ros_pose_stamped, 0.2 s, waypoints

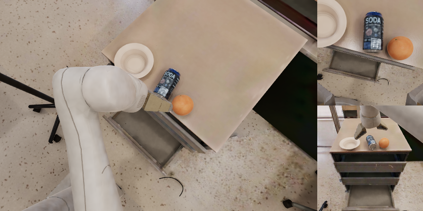R 614 -31 161, 39 -7 -92, 22 -96 17, 168. Camera 517 -170 711, 17 15 -97, 65 -76 0
pose: {position: {x: 0.6145, y: -0.0309, z: 0.1614}, orientation: {x: 0.972, y: 0.124, z: 0.192, w: 0.062}}
gripper: {position: 0.1677}

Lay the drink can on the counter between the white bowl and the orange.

pose: {position: {x: 0.6079, y: -0.0324, z: 0.1661}, orientation: {x: 0.970, y: 0.124, z: 0.197, w: 0.063}}
gripper: {position: 0.1744}
